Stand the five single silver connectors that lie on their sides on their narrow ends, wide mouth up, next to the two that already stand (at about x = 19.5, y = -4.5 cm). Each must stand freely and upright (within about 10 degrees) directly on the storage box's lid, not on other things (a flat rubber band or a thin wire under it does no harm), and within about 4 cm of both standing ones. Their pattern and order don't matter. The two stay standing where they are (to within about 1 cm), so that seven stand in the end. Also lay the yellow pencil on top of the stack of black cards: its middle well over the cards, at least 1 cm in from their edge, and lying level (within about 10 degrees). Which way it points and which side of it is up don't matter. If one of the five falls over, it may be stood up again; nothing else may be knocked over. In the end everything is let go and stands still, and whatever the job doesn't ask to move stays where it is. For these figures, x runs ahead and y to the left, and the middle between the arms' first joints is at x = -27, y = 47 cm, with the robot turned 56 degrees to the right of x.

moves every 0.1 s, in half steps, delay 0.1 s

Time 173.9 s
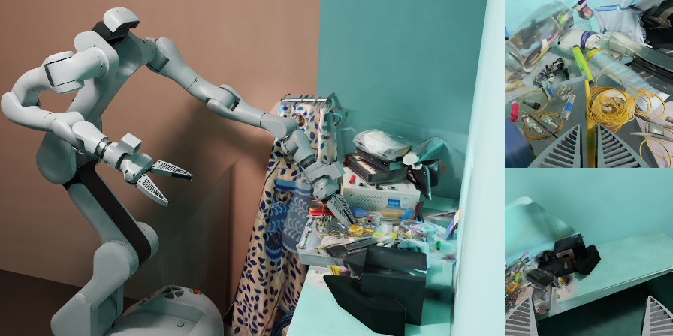C520 R452655625587538469457528414119e318611711 L590711687555574461442500418016e482612767

L496504498
L496504498
L496504498
L496504498
L496504498
L496504498
L496504498
L496504498
L496504498
L496504498
L496502498
L496500498
L496500498500502500495
L498500499500502500495
L498500499500500500495
L498500499500500500495
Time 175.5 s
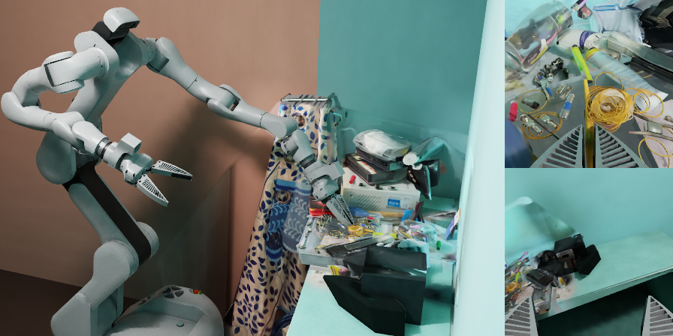C520 R452655625587538469457528414119e318611711 L589711687555574461442500419010e482612767

L498500499500500500495
L500500500500500500495
L500500500500500500495
L500500500500500500495
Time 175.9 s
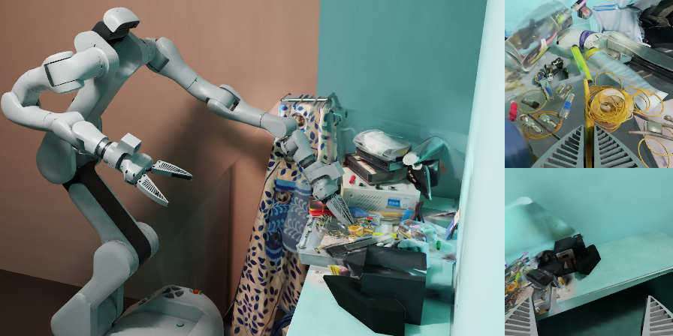C520 R452655625587538469457528414119e318611711 L589712687555574461442500419007e482612767

L503498504500498500509
L504496506500496500500
L505496504
L505498504500496500500
L507496508500494500500
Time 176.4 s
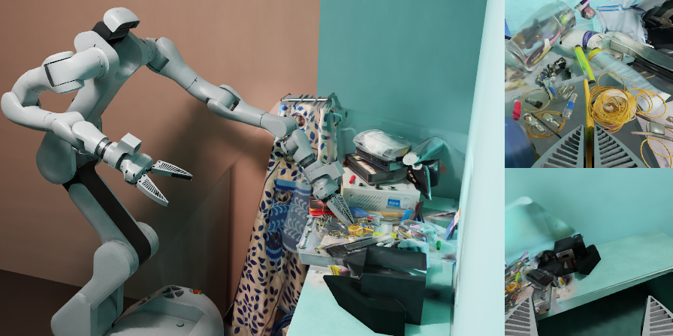C520 R452655625587538469457528414119e318611711 L590711688555574462444500417008e482613768

L505496504
hold
hold
hold
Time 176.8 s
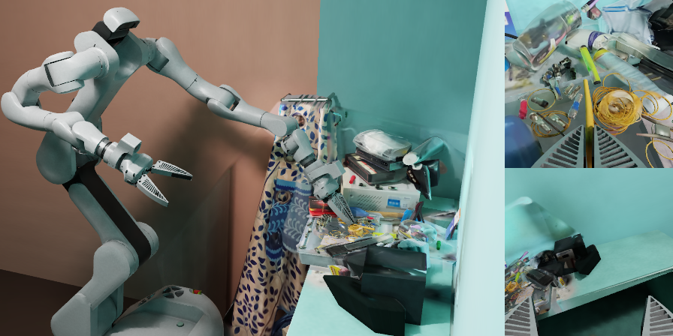C520 R452655625587538469457528414119e318611711 L590711689556574464445500416008e482613768

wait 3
L500494500
L501486503
L504472506
L504462506
L497448507501498498500
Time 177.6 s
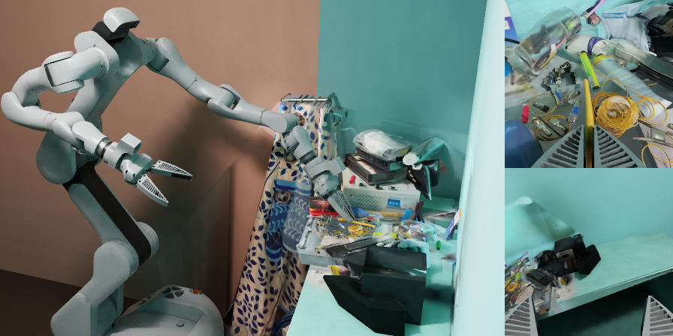C520 R452655625587538469457528414119e318611711 L590707689556574463445500416008e481613770

L490440511
L471462533502498501500
L460482552
L458500551
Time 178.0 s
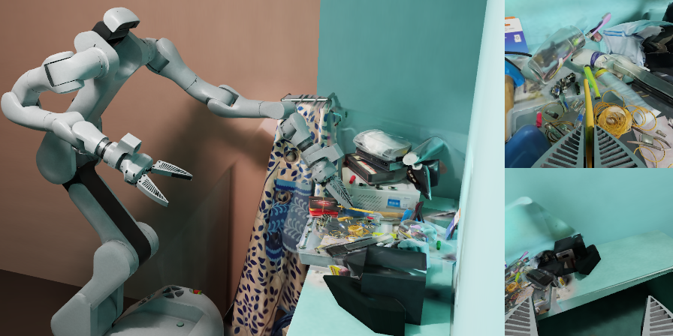C520 R452655625587538469457528414119e318611711 L587696692557574464447500415008e479615778

L457506553502498501500
L455506558
L458510551502498501500
L459514549
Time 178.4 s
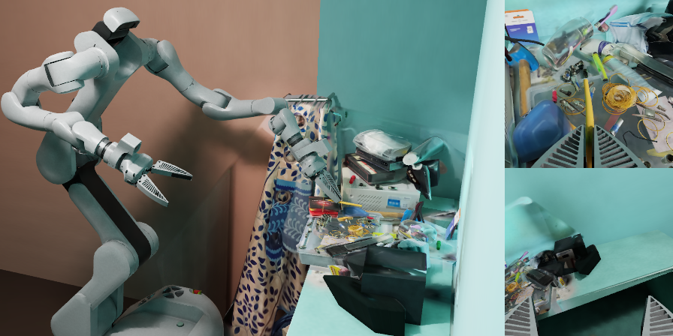C520 R452655625587538469457528414119e318611711 L579695702557574465448500414008e472621789

L461512546502498501500
L463512545
L472510531
L480518524500498500500
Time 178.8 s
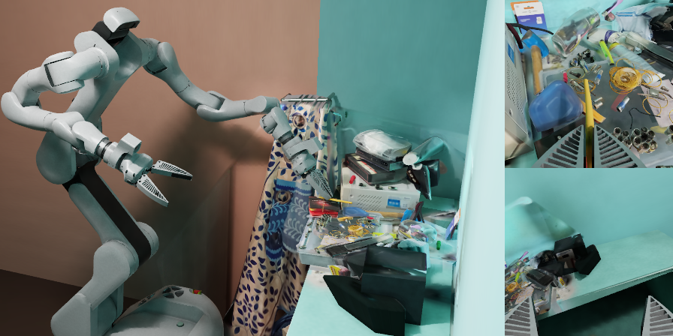C520 R452655625587538469457528414119e318611711 L573696710558574466449500414008e466625796

L487520518
L489520515
L494514513
L496510509
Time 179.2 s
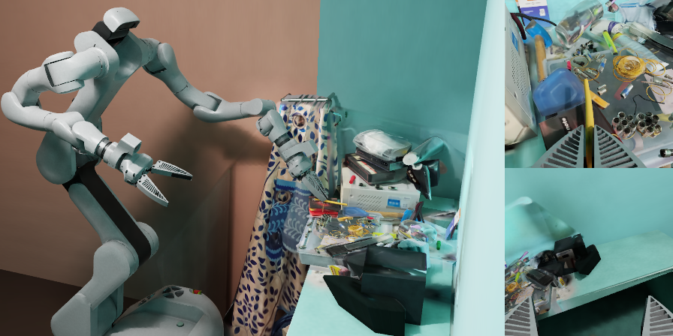C520 R452655625587538469457528414119e318611711 L570699713558574467450500413008e463626799

L498508508501498498500
L499506506
L502506505e504492506
L505506504e506490507
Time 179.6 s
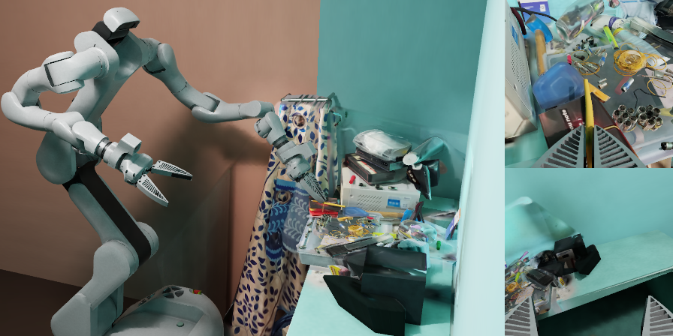C520 R452655625587538469457528414119e318611711 L568702714558574467451500413008e462627800

L505506504
L505504503500500500514
L502502501500500500512
L503500499500500500506
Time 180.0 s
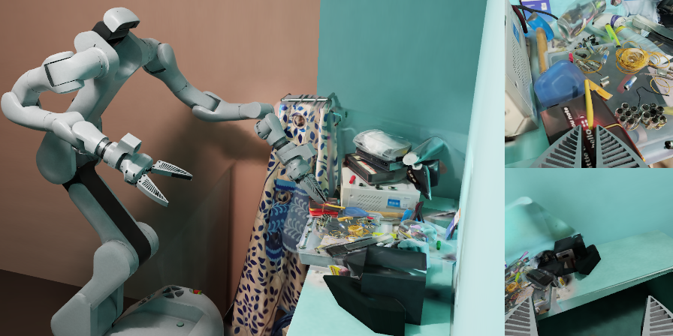C520 R452655625587538469457528414119e318611711 L569703715558574467451500413015e462626801

hold
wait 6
L499482502
L497466501
L493470486505516498509
